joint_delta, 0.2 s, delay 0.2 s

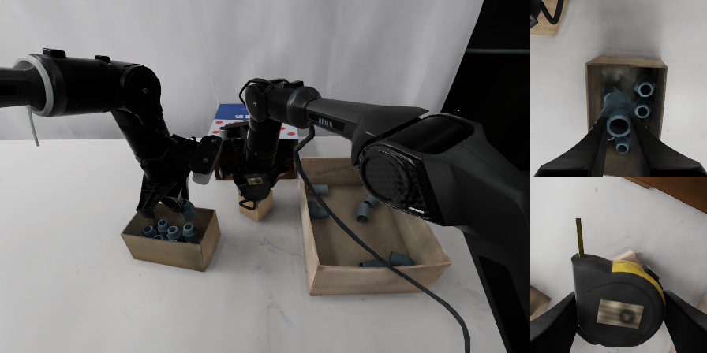R joints 30 133 -116 3 66 8, 424 0 86, 16 13 -98, 44 -90 -5, 68. L joints -19 98 -76 -2 64 72, 317 132 140, 11 -7 -99, -99 12 -11, 18. Camera -33 -29 482, 77 1 -63, 1 -100 -1

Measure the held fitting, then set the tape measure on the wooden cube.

R502500507495495503525 L500500500500500500482
